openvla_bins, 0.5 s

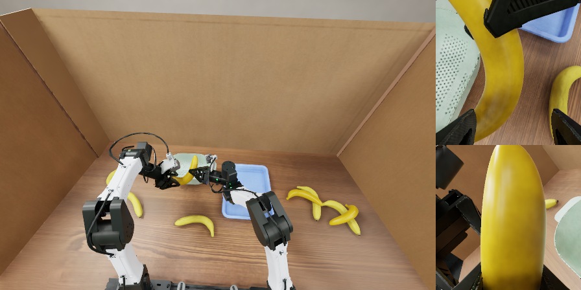R -118 121 828, -96 -20 19, 20 -1 98, 33. L -187 156 804, 68 41 61, 30 60 -74, 58. Camera 901, 2 -69 -72

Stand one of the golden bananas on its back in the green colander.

127 128 129 131 126 131 0 132 131 132 129 127 128 161
